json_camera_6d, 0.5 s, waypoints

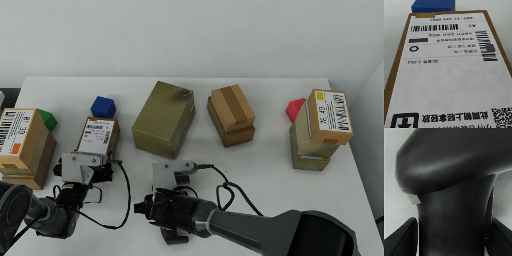R -61 190 769, -9 23 97, 99 -7 11, 53. L -262 74 835, 8 -56 82, 99 10 -3, 84. Camera 779, 3 -55 -83
{"right": {"position": [-0.061, 0.190, 0.769], "rotation": [-0.092, -0.971, 0.223, 0.992, -0.069, 0.109], "gripper": 0.053}, "left": {"position": [-0.262, 0.074, 0.835], "rotation": [0.068, -0.821, -0.568, 0.994, 0.101, -0.028], "gripper": 0.084}}

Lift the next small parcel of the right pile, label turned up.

{"right": {"position": [-0.042, 0.190, 0.772], "rotation": [-0.115, -0.970, 0.213, 0.993, -0.110, 0.036], "gripper": 0.080}, "left": {"position": [-0.268, 0.093, 0.817], "rotation": [0.058, -0.823, -0.564, 0.996, 0.086, -0.023], "gripper": 0.094}}
